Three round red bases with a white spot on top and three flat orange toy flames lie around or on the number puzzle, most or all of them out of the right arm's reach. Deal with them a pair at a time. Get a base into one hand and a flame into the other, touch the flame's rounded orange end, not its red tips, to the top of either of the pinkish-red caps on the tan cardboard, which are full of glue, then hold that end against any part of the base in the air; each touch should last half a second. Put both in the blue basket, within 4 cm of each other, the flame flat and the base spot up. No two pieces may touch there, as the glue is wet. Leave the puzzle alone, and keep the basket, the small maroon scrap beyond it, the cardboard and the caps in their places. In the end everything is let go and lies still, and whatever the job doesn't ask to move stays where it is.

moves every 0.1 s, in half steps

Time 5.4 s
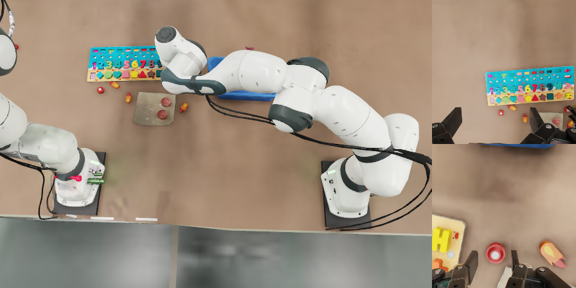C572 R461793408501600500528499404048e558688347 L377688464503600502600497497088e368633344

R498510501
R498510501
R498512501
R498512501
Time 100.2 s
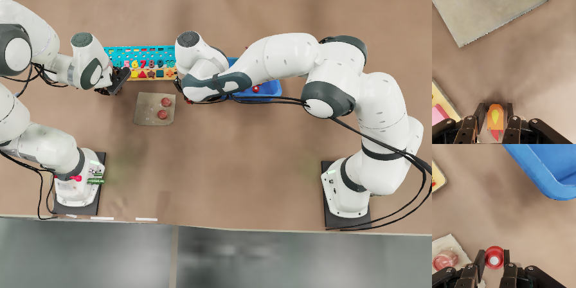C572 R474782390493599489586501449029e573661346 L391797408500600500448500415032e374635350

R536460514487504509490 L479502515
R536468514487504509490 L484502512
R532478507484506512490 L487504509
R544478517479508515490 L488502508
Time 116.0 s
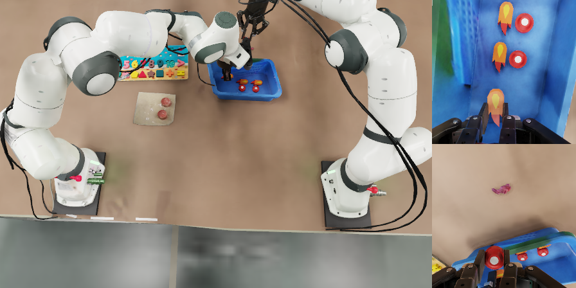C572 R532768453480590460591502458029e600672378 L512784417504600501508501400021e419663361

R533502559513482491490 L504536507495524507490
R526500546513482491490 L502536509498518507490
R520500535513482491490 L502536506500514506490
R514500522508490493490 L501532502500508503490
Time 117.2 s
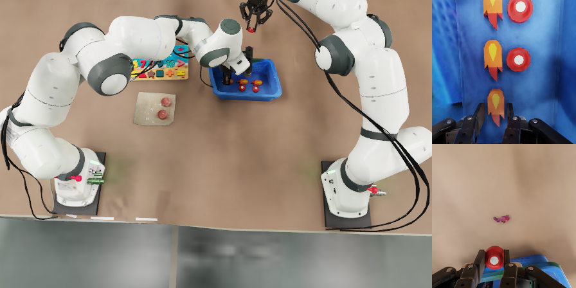C572 R538768465489593466595500470029e597682382 L513796419500600499495499400032e422672365

R507498505 L499472498
R507500505 L496444498
R507500505 L495430497
R505500503 L495454494
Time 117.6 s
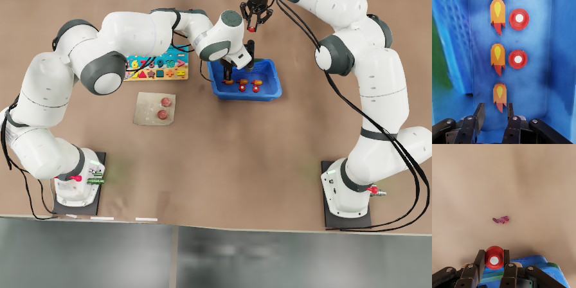C572 R538768465490594466595500470029e597682382 L513785419500600500495500400032e420667363

L495460494
L496460495
L496450498
L482464494498496501540
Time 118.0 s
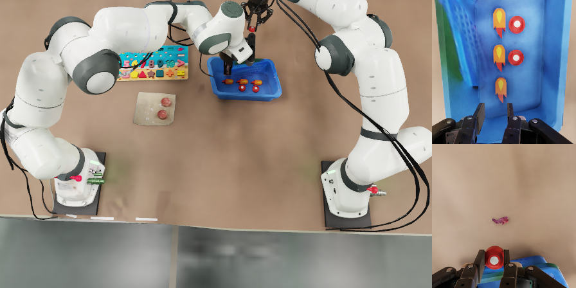C572 R538768465490594466595499470029e597683382 L513776419500600500496500400034e418663361

L474488494497492500540
L469492498499492498540
L476484500500494500540
L482488494500494500534
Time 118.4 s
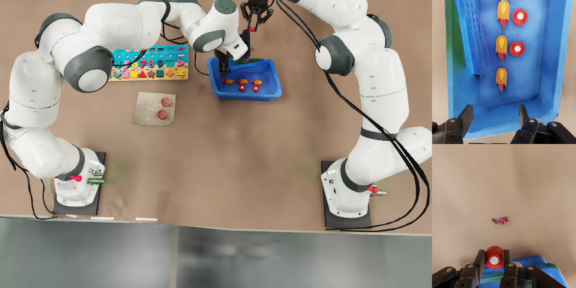C572 R538768465490594467595499470029e597682382 L508773419501600500501500400067e415659360

L485494495500494500525
L485494497500496500516
L485492497500496500507
L485492497
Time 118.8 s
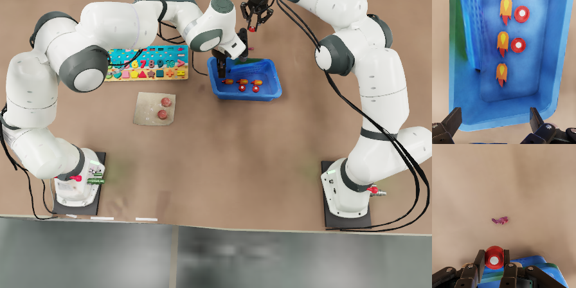C572 R539768465490594466595499470029e597682382 L506772419501600500504500400088e413657359

L486494496498496501500
L493498498
L496500495
L497500497
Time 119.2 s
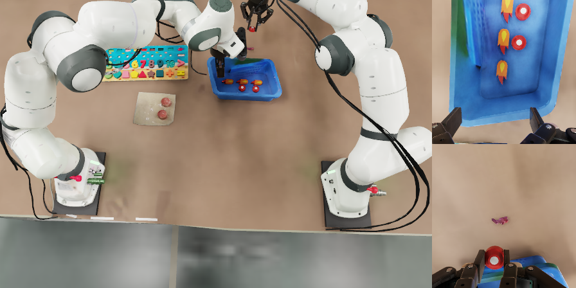C572 R539768465490594466595499470029e597682382 L504771419500600500506500400088e412655358

L497500497
L497500497
L497500497
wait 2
L486488502500496500500e490488495
L451458513501484502500e469464482
L403420523503470503500e437434464
L362392521503458503500e410414445
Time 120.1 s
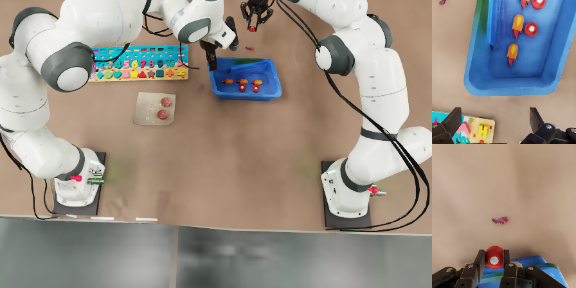C572 R539768465490594467595499470029e597682382 L491760422499600501523501403088e404647354

L342390507503452500500e395412427
L340404493502450499500e392426418
L354424481499454498500e402444421
L385446477497462497500e422464435
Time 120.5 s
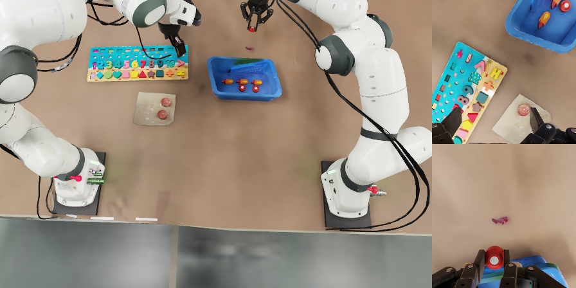C572 R539768465490594467595499470029e597682382 L459740421499600500555501417088e384633339

L435472482499478498500e455482460
L479496491500492500500e485494486
L503504500
L504504505
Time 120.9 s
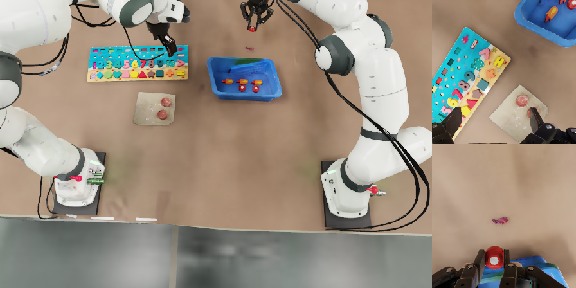C572 R539768465490594467595499470029e597682382 L454738419500600500561500421088e379631334

L501500504
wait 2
R495500497e499490496
R483504486504498499490e492480488
R465508472509496495490e483464478
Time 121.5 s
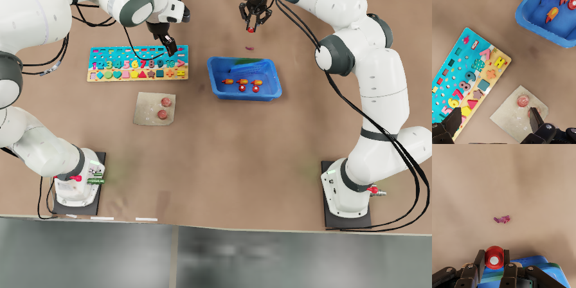C572 R536769464491594468596500471029e596680380 L454738420500600500561500421088e379631334

R452512457512494492490e476450466
R446514444513494491490e472446458
R447518432515492493490e474440448
R448516418518490493490e477432440
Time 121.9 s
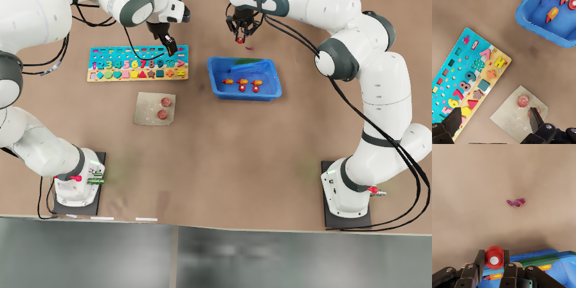C572 R524771451498597477597497477029e591669371 L454738420500600500561500421088e379631334

R453516409519488494490e482430433
R463516402517488496490e487430430
R473516399517488498490e494436429
R480512401518488500490e501440431
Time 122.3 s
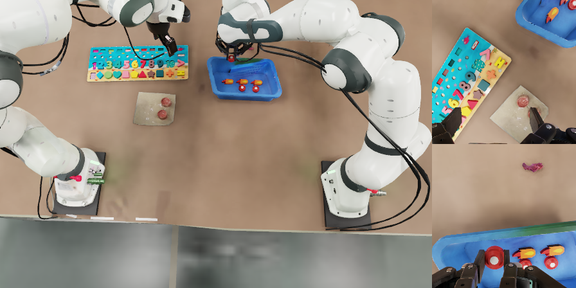C572 R516774430501599489599497487029e589655357 L454738420500600500561500421088e379631334

R489510401517490501490e506446434
R495510412514490501490e510456444
R501508428510492502490e509466455
R502506448507494502490e509476468
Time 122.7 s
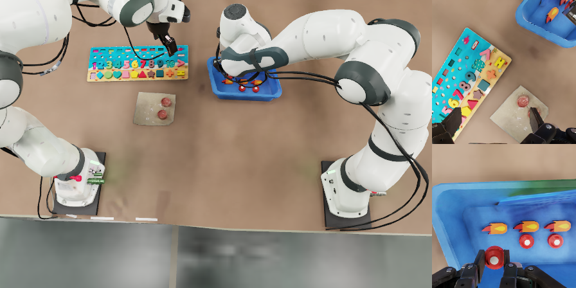C572 R514776412501600498600499495029e591647346 L454738420500600500561500421088e379631334

R504502470e507486481
R502500493e502496493
hold
R498500504
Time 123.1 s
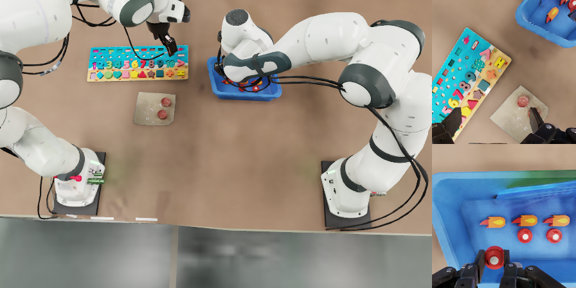C572 R515776410500600499600500495029e591645344 L454738420500600500561500421088e379631334

hold
hold
hold
hold
hold
